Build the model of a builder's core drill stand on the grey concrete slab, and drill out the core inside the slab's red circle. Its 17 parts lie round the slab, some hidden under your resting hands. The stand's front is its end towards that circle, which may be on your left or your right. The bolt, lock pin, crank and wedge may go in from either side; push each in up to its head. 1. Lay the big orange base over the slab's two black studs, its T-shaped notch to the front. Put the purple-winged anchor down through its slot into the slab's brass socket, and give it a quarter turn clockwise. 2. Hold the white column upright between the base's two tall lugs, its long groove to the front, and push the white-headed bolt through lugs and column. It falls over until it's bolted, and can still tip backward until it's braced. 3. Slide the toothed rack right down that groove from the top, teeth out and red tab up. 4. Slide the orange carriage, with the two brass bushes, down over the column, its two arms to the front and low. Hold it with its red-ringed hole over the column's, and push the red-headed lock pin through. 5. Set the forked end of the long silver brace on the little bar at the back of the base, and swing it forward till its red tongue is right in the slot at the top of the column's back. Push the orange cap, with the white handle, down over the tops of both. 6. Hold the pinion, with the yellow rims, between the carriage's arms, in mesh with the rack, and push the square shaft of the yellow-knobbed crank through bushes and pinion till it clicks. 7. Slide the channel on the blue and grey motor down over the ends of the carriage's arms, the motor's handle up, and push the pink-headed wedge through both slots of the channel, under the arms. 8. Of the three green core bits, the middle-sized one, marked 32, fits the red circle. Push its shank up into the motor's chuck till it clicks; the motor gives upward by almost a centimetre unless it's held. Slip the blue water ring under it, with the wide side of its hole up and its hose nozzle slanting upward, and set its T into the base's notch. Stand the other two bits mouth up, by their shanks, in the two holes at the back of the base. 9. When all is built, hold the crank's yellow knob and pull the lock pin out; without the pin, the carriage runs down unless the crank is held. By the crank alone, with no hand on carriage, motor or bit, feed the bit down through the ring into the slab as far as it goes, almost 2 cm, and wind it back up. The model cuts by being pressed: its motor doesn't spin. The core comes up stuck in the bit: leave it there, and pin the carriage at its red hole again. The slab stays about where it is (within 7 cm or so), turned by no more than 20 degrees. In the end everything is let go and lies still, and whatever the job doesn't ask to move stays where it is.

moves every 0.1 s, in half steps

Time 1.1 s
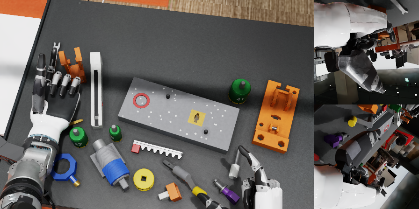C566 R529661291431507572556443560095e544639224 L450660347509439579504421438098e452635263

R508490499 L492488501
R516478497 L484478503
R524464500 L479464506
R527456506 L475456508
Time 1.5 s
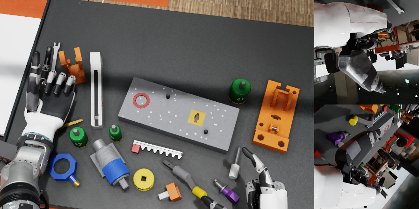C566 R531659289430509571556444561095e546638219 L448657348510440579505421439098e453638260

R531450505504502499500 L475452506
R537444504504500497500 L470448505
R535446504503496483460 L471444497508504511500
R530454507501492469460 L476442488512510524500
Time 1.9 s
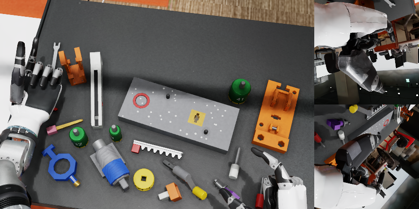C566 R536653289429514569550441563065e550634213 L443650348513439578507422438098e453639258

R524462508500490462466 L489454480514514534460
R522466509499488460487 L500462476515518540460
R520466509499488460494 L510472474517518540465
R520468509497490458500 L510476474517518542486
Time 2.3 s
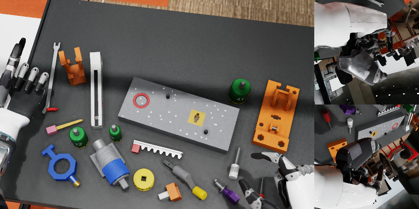C566 R538649289429534562528433569041e557627211 L442645343534439571517429431046e448640255

R520468509497490458500 L512480472517518542494
R520466509499490458500 L509480470517516542500
R520464511501490459500 L509480470519516541500
R520464511499490458500 L509482470519516541500
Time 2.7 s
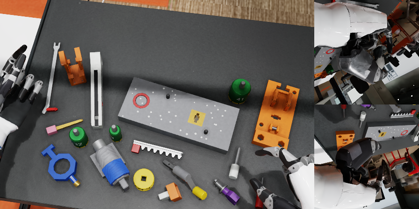C566 R541646290435554554505432573041e563619209 L444643338555443561524441423041e443640252

R520466511499490456500 L507484470519516541500
R520464509499492456500 L507486470519516541500
R518462511501492457500 L507484470519516541500
R518460513501492455500 L505486471519516541500
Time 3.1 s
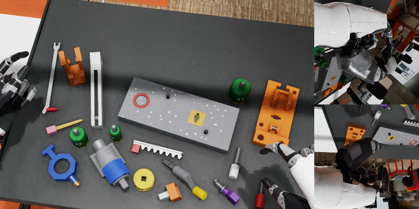C566 R543643289448571547482437576040e566610209 L446642333574453549528455415041e439639250

R519460515501490455500 L505486469519518541500
R520462513501490455500 L503488469519518541500
R519462515501490455500 L503488469519516539500
R519462515501492455500 L503490469519516539500
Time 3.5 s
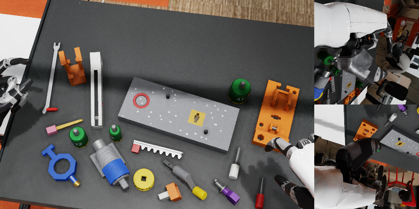C566 R545640290465585540462448576040e568602210 L448641328588468535526470408041e435638249

R515466516505496469500 L503488471519516539500
R511472514508498485500 L501488471519516541500
R508478513507500495500 L501488471521516541500
R508482509506502497500 L499486472521516541500
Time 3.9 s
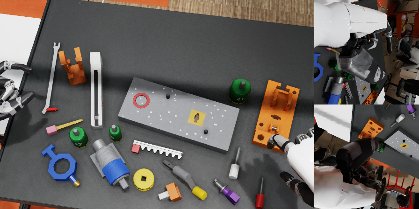C566 R546639290471587539456452575040e569599211 L450640323597487522520485403041e431636248

R508482509506502497500 L499486472521518539500
R506480511506502497500 L499486472521518539500
R506484509 L497488472521518539500
R503490506 L497488472521516539500
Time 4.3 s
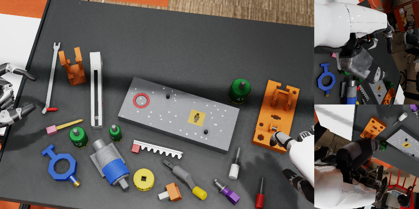C566 R547637291473587541455451575040e569599210 L451639318599507509509498400041e428634247

R501492504 L497488472521516539500
L498488474522518537500
L498486474522518537500
L496488474522518537500
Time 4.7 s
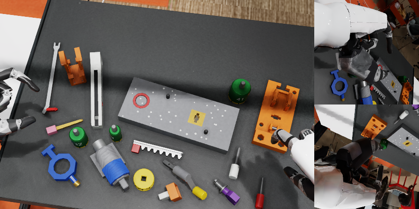C566 R547636291473587542456450575040e569598211 L452639313596528498495509401041e425631246

L496486476522518537500
L496486476522520537500
L493488485516512524500
L494488487514510522500
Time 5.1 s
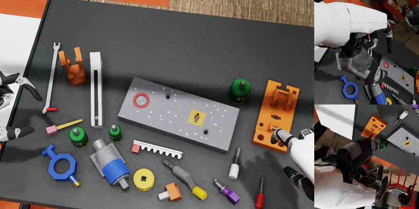C566 R547636291473587541456451575040e569598211 L453638309588546490481516403041e422629246

L494490487513510520500
L494488487516510524500
L492488487516510522500
L492488487516512524500
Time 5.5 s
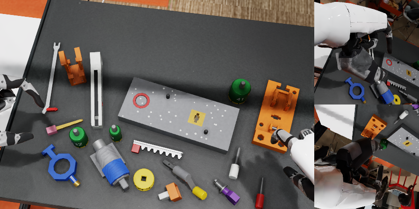C566 R547636291473587541456451575040e569598211 L454638306581558486470520407041e421628246

L492488487516512524500
L492488491513508516500
L492486499509502507500
L490490502
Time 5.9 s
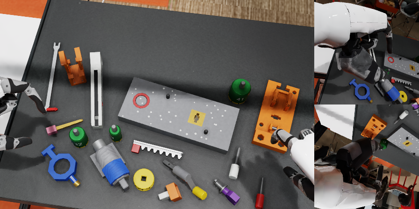C566 R547636291473587541456451575040e569598211 L455638304574565484463521410041e420627246

L488490504
L489488506504496499500
L489488506504494499500
L489490506504496499500
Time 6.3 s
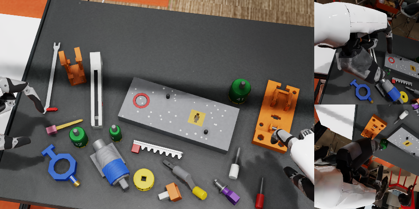C566 R547636291473587541456451575040e569598211 L454637305574565485463521410041e420626246

L492492503
L496494503
hold
hold
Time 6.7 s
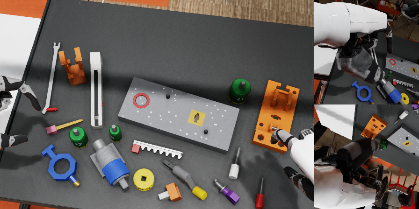C566 R547636291473587541456451575040e569598211 L453637305574566487464522409041e420626246

hold
hold
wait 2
R503520520495514495510
R509540539490528491510
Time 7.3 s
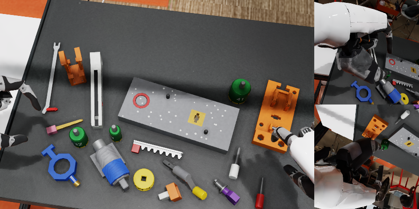C566 R547637293476588542458452577041e569599212 L453636305574565486464522409041e420626246

R510558549484540488500
R513570544480542487500
R514574538477542484500
R515576532475542484500
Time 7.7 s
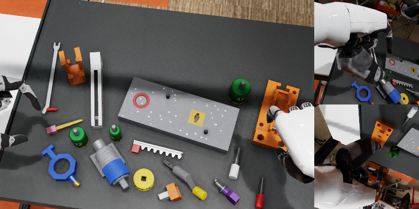C566 R548646303491592537475462589041e569605219 L453636305574565487464522409041e420626246

R515574528473542482500
R515568528475542482500
R514560526476542480500
R514554526476540478500
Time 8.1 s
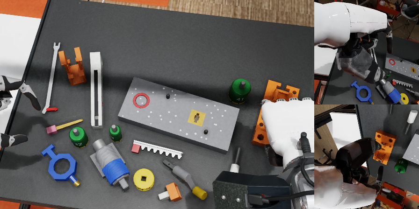C566 R549657308505597522496478597041e565616231 L453636305574565487464522409041e420626246

R515548528478540477500
R515544528480540475500
R514542526484540474500
R514536526485540472500
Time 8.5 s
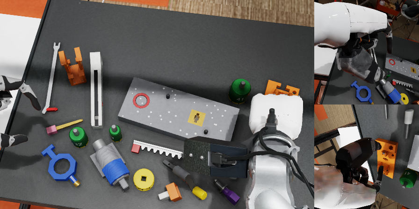C566 R549666312518598505518492598041e556622245 L453636305574565487464522409041e420626246

R514536524487540472500
R514534524487538470500
R517534517491530473500
R520526513496522474500
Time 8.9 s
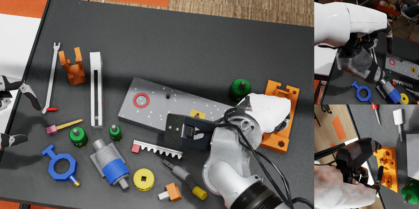C566 R550675313527596489539500592041e544626256 L453636305574565487464522409041e420626246

R518518513501512480500
R511506520503506481500
R508494521506500485500
R501494520507498491500
